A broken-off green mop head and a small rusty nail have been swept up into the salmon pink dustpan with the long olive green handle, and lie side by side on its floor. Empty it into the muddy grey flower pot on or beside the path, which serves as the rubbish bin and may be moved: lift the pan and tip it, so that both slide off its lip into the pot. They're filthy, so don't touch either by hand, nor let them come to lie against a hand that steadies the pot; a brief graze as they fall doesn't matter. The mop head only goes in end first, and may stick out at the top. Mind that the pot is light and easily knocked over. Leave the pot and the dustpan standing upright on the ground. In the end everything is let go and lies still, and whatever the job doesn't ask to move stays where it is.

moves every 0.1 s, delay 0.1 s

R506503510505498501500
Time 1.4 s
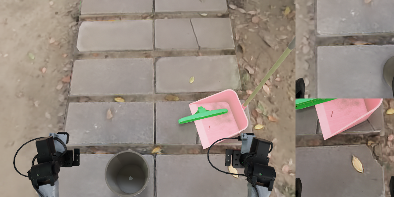C564 R593776322501588548600500498098 L417777323501587549600500499098

R513506520510496502500
R523510536518492503500
R527507548526488504500
R531504559533483504500
R533500567538481503500
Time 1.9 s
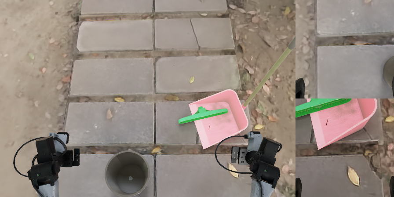C564 R603784330496582556600504500098 L417777323501587549600500499098

R535499572540479503500
R535499573542478503500
R534495571543478502500
R533492568544479501500
R526488563542480500500
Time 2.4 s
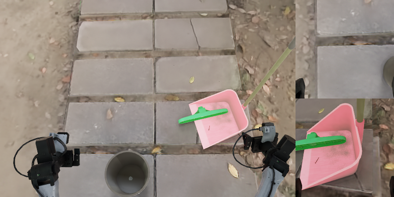C564 R620794353480554581598509518098 L417777323501587549600500499098

R520486558540481500500
R508482547533484500500
R500480538527487500500
R496475523519491499500
R495473513514493498500
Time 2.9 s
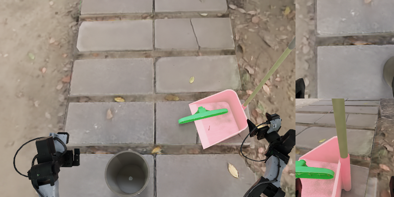C564 R629798372466522591594503535098 L417777323501587549600500499098

R495475507510495498500
R496481505507496499500
R496487504504497500500
R496490504503497500500
R497492503502497500500
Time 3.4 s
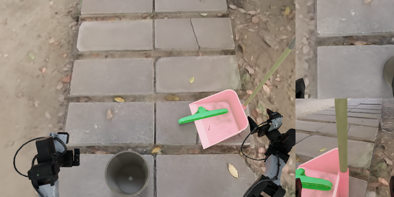C564 R628794374464516592593498537098 L417777323501587549600500499098

R498496502
hold
R500504500
R500504500
R500502500
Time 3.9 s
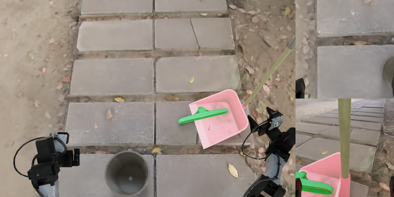C564 R627792374461514591592498539098 L417777323501587549600500499098

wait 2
R497502506
R494503513
R490504525500501500491
R488503534500502500491
R487502540501503499474
R488501542501504499478
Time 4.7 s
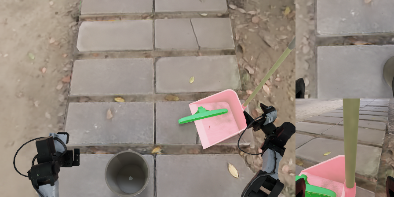C564 R622794382459515590591499542085 L417777323501587549600500499098

R492500536501504499484
R497500530501505499495
R503499517501505499500
R506498509501505499500
R507498504501504499500
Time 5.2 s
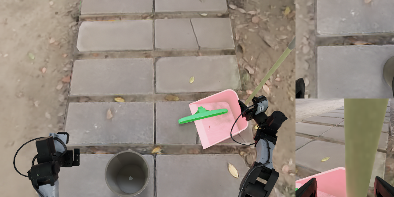C564 R617795394459515590591499542064 L417777323501587549600500499098

R506497503501503499500
R506497502
R506497502
R505498502
R504499501
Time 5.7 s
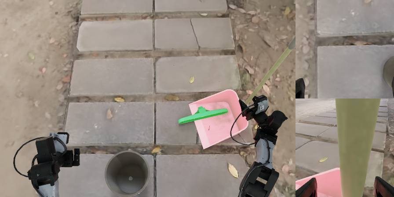C564 R618795394461515591592498540064 L417777323501587549600500499098

R503499500
hold
hold
hold
R500500500500500500460
R500500500500500500460
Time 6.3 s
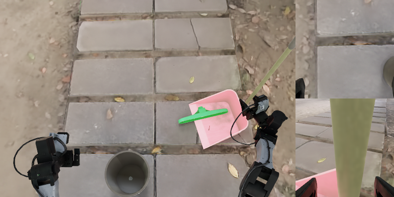C564 R618795395462514591592497539055 L417777323501587549600500499098

R499500500500500500460
R500501500500500500475
R498501499500499501484
R499500499500499500484
R499501499500499500484
R498491499
R497481498
R492463495
